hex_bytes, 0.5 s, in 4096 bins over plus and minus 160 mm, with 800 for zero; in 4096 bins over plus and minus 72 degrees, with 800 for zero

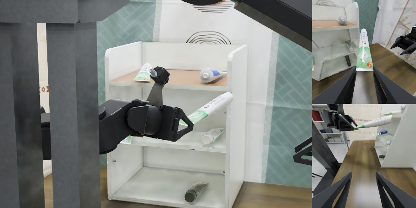R 298 320 1068, -91 29 28, 30 0 95, 57. L 54 265 1090, 69 27 67, 70 -3 -71, 38. Camera 532, 0 20 98, 100 0 0

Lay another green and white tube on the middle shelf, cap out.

7F97FD80180680D8026AA6188E2A1340876693DFFF
